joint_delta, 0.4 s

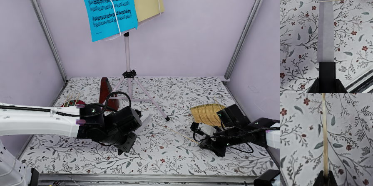R joints 29 60 28 -30 -17 -30, 184 -240 64, 26 47 -85, 89 -46 1, 4. L joints -72 91 68 -42 -18 -35, 166 64 135, 44 -27 -86, -55 -84 -1, 24. Camera -177 8 663, 76 2 -65, 2 -100 -2

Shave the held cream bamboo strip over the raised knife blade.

R347402441397418325496 L503501488511509509476
